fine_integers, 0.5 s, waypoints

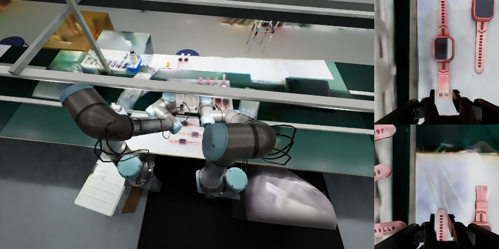R 402 -88 33, 0 0 -100, -100 -2 0, 28. L 398 123 33, 1 0 -100, -100 -2 -1, 36. Camera -159 -21 1058, 47 3 -88, 10 -99 2
40175,-8811,3320,-22370,22008,-16,2758,39778,12264,3253,-22417,21966,-79,3618

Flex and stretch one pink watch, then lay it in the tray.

40021,-8779,2461,-22386,21995,-14,2792,39661,12329,2300,-22363,22059,13,3592
